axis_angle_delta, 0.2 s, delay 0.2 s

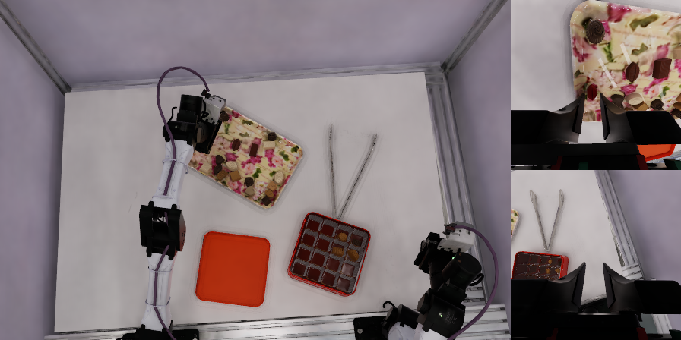R 191 -385 194, 78 -24 -58, -29 -96 -1, 37. L 550 169 28, 33 -26 -91, -51 -86 6, 33. Camera 32 60 1455, 29 -2 -96, -7 -100 0

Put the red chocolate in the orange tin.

right position: -0.1 0.0 -0.1; rotation: 0.53 0.85 0.00 0.1; gripper: 3.8
left position: 0.0 0.2 -0.9; rotation: 0.53 0.31 0.79 1.2; gripper: 3.2
